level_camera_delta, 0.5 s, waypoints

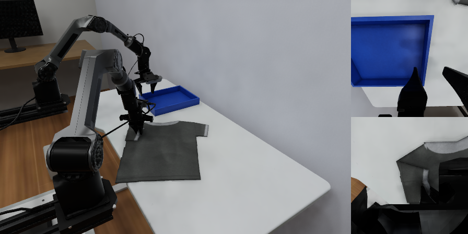R -164 573 869, 7 99 12, 98 -5 -17, 12. L -156 512 1147, 0 100 0, -87 0 -50, 60. Camera 602, 0 50 87, 100 0 0

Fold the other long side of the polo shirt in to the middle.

R523391518522485495488 L500501500501500499501
